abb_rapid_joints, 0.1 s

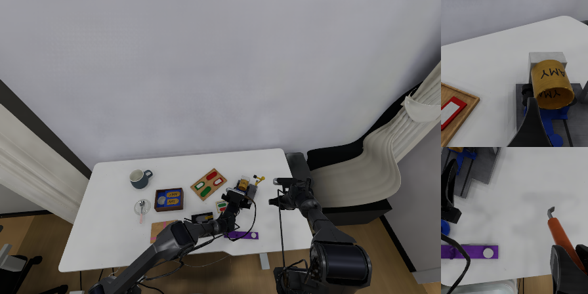R joints -10 82 -39 2 36 -4, 268 -340 232, 25 -2 -97, -11 -99 0, 12. L joints -59 158 -102 -53 -40 34, 402 -186 106, 82 -44 -37, -46 -89 1, 57. Camera -44 -66 1058, 61 -4 -79, -9 -100 -2
T_ROB_R: MoveAbsJ [-10.0,82.4,-39.2,1.8,36.2,-3.5], vmax, fine, tool0;
T_ROB_R: g_MoveTo 11.7;
T_ROB_L: MoveAbsJ [-58.6,158.1,-102.1,-53.3,-40.0,33.7], vmax, fine, tool0;
T_ROB_L: g_MoveTo 57.1;

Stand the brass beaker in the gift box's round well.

T_ROB_R: g_MoveTo 0.0;
T_ROB_L: MoveAbsJ [-56.6,164.4,-113.5,-56.3,-35.8,39.6], vmax, fine, tool0;
T_ROB_L: g_MoveTo 58.2;
